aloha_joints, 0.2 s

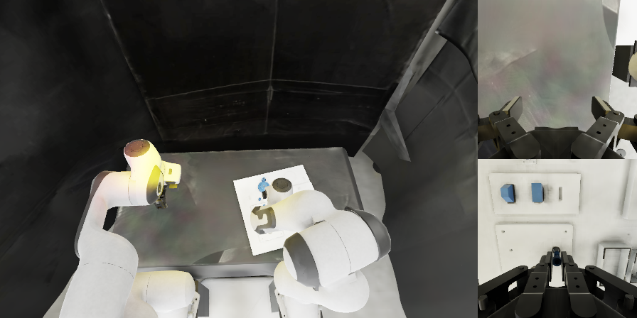R joints -9 -9 24 -171 10 160 -51, 292 -190 56, -6 -2 -100, 20 -98 0, 11. L joints 0 -41 -1 -153 1 112 45, 331 248 311, 1 2 -100, -100 3 -1, 85. Camera -85 -27 1222, 52 -1 -85, -5 -100 -2
[-0.006, -0.722, -0.018, -2.665, 0.010, 1.952, 0.789, 1.00, -0.161, -0.150, 0.426, -2.990, 0.168, 2.786, -0.884, 0.13]

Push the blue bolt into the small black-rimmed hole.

[-0.006, -0.722, -0.018, -2.665, 0.010, 1.952, 0.789, 1.00, -0.170, -0.119, 0.430, -2.982, 0.154, 2.803, -0.874, 0.00]
